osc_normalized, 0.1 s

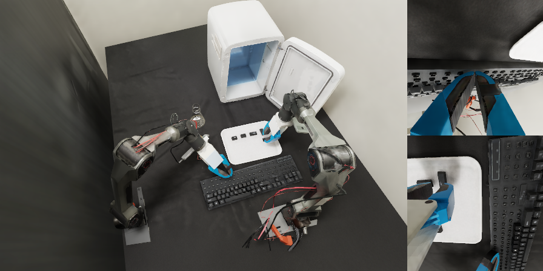R 347 -270 46, 3 0 -100, -99 -15 -3, 24. L 173 -76 31, -40 -56 -73, 64 -74 22, 0. Camera -135 26 955, 48 0 -88, -2 -100 -2

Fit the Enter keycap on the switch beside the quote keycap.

[0.000, 0.000, 0.000, 0.001, 0.003, 0.001, 0.63, 0.000, 0.000, 0.000, -0.003, -0.004, 0.000, 1.00]
